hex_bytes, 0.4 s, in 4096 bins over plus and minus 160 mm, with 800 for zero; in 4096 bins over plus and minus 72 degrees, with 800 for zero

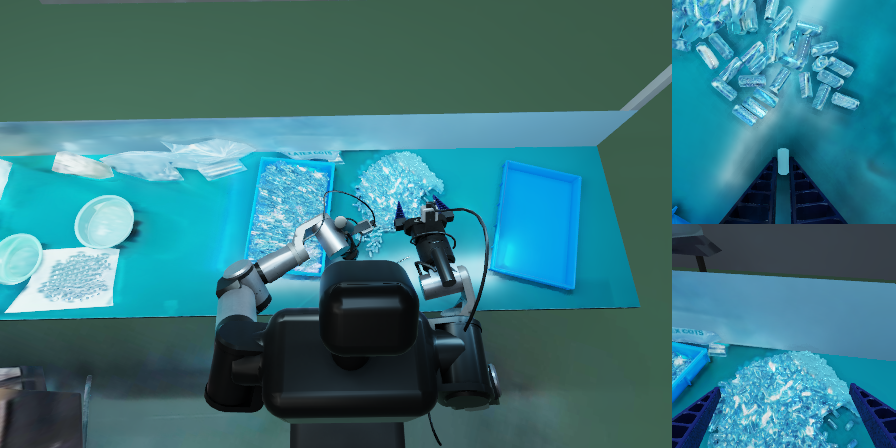R 244 1102 467, -15 26 95, 98 -4 17, 103. L 56 1332 387, 31 94 16, 48 0 -88, 12. Camera 1345, 0 94 34, 100 0 0

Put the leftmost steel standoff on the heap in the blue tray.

8008008008008008000008038097FD802803800FFF
